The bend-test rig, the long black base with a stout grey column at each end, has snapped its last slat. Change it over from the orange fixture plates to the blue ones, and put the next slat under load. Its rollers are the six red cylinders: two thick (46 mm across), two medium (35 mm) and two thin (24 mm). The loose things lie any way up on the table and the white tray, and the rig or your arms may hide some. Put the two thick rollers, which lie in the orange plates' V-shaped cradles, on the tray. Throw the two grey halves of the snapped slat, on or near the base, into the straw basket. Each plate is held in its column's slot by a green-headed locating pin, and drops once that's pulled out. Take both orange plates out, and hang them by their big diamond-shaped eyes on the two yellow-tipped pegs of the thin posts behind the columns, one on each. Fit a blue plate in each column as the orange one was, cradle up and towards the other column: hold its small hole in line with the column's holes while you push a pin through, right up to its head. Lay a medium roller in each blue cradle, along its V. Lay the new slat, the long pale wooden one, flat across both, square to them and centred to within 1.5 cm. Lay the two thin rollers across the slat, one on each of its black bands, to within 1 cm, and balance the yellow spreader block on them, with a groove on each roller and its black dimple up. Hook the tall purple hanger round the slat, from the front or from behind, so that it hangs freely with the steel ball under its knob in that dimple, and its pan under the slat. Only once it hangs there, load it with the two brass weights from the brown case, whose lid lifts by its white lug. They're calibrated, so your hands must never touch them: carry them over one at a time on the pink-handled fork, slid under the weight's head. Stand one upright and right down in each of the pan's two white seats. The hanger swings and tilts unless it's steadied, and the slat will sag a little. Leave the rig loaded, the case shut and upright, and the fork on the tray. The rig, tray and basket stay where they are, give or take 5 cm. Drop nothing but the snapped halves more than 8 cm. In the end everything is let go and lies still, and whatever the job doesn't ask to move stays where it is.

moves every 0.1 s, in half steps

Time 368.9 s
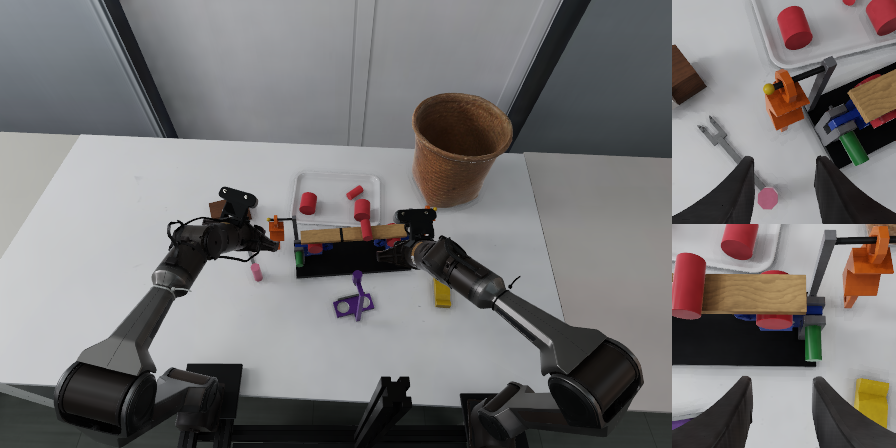C556 R545692362494583556599500510036 L459687371524578558593499463036

R550490467506498500500 L541498550500512502500
R548492465506498502500 L543500550500512502500
R556492461506498504500 L551502555500514502500
R568492454506498502500 L562504565500516502500
R546494465 L545502548500512500500
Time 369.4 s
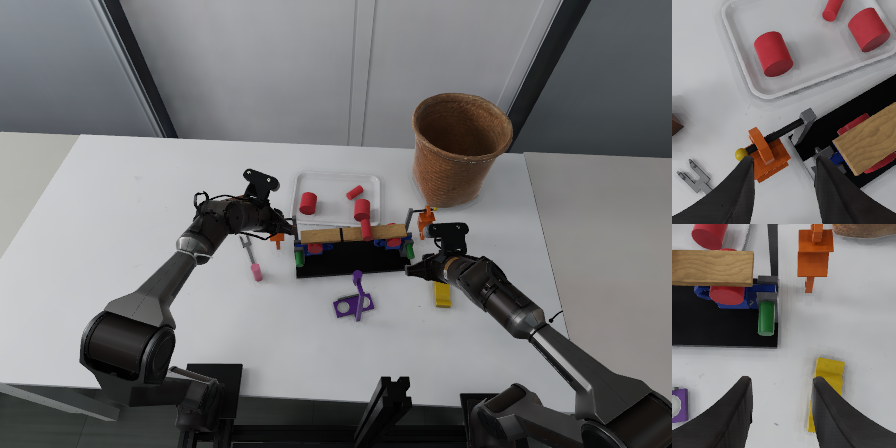C556 R558691354494580559599499510036 L469688382528579555589500455036

R544494466504496502500 L545506548500512500500
R552492463506496502500 L551510555500514500500
R564492456508496502500 L562514565500516502500
R540494468506498502500 L547510546502512502500
R531494474 L544514544502512500500
